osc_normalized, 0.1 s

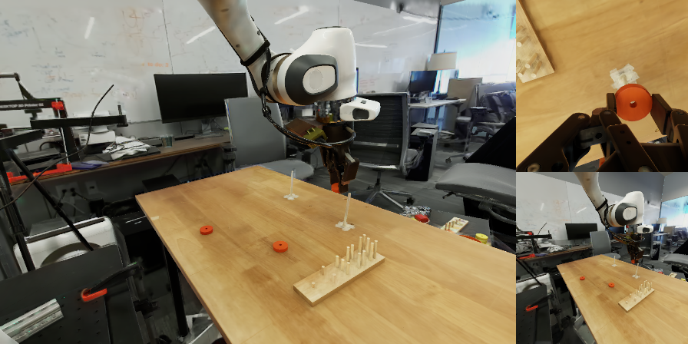R 692 47 139, 17 5 -98, 31 94 11, 36. Camera 212 -358 371, 49 82 -30, 84 -53 -6

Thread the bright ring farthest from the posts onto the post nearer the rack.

[0.026, 0.002, -0.009, 0.000, 0.000, 0.000, 0.99]
